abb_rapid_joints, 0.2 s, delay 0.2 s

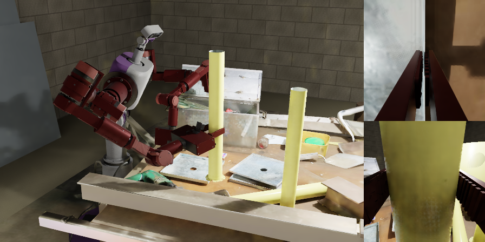R joints 80 25 -88 -111 75 -49 20, 520 -387 326, 71 70 13, 70 -71 -1, 58. L joints -28 100 16 -109 -85 62 -14, 294 -86 30, -3 -20 -98, -96 28 -2, 2. Base. Head -12 49. Camera 586 -1887 904, -12 93 -34, 99 13 0
T_ROB_R: MoveAbsJ [79.5,25.3,-87.9,-111.0,75.1,-49.1,20.3], vmax, fine, tool0;
T_ROB_R: g_MoveTo 58.4;
T_ROB_L: MoveAbsJ [-27.7,100.4,15.9,-109.0,-84.7,61.9,-14.4], vmax, fine, tool0;
T_ROB_L: g_MoveTo 1.9;
Set_base [0.0,0.0,0.0];
Set_head [-12.4,48.6];

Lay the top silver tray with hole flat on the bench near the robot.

T_ROB_R: g_MoveTo 17.7;
T_ROB_L: MoveAbsJ [-27.4,100.3,16.3,-108.9,-84.2,61.9,-14.4], vmax, fine, tool0;
T_ROB_L: g_MoveTo 0.0;
